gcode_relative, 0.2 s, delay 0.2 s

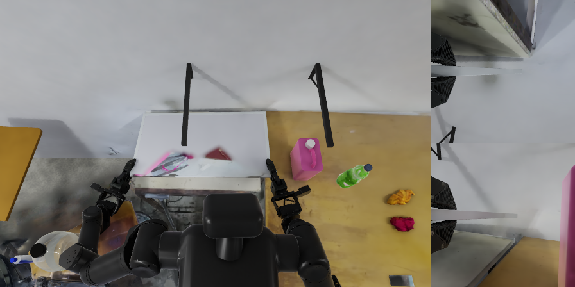R 403 -202 130, 94 27 -18, -17 -7 -98, 13. L 411 447 88, 93 -35 -14, 17 6 98, 13. Camera -2 25 1338, 38 2 -92, 2 -100 -1

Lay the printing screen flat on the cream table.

T1 G91 G1 X1.9 Y3.9 Z-7.8 A0.2 B0.2 C0.0 S0.0
T2 G91 G1 X1.5 Y3.9 Z-4.9 A0.1 B0.2 C0.0 S0.0
